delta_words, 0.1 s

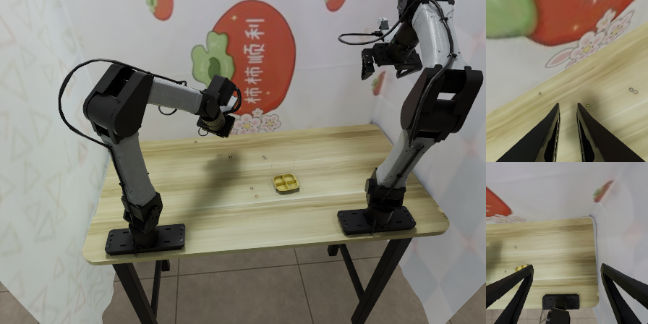R 382 413 838, -4 89 46, 100 1 9, 98. L -78 611 862, 7 75 65, 92 21 -33, 26. Camera 724, 0 66 75, 100 0 0

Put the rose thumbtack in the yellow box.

R right 0 L left 32 down 15 away 12 tipaway 1 ccw 5 tipright 7 open 1
